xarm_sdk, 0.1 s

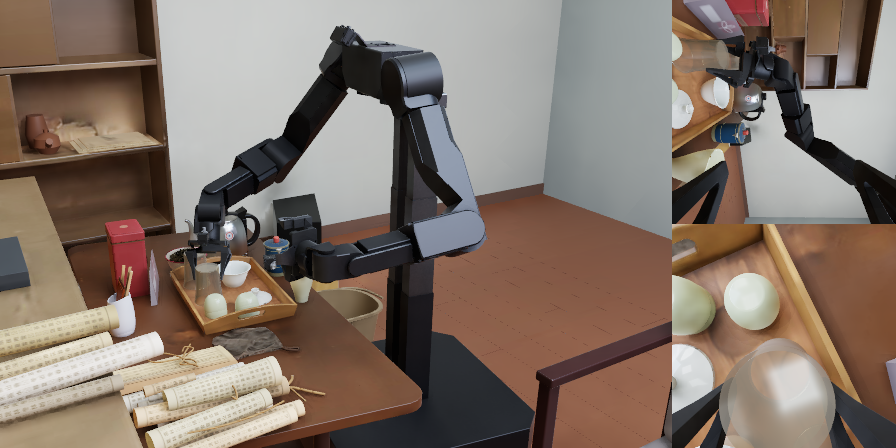R 579 -29 79, 17 45 -88, 94 -34 1, 66. L 439 217 250, 27 -96 0, 1 0 100, 97. Base. Camera 847 1666 838, -33 -88 -34, -94 35 0
right.set_servo_cartesian([578.6, -29.4, 79.0, 179.3, -28.6, 70.4])
right.set_gripper_position(565)
left.set_servo_cartesian([439.3, 217.2, 250.4, 90.1, 0.3, 15.6])
left.set_gripper_position(825)
base.move(0.0, 0.0, 0.0)

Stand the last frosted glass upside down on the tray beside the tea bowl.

right.set_servo_cartesian([578.0, -28.5, 78.1, 179.2, -28.5, 70.6])
right.set_gripper_position(710)
left.set_servo_cartesian([439.3, 217.2, 250.4, 90.0, 0.3, 15.6])
left.set_gripper_position(828)
